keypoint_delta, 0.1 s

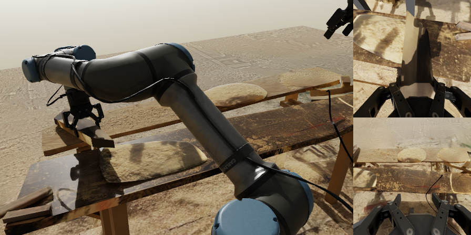R 532 248 1036, -21 89 39, 88 0 47, 88. L -331 596 981, 23 91 -34, -81 -1 -58, 80. Camera 654, 0 47 88, 100 0 0

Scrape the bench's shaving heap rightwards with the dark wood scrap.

L463504485518499521461498461
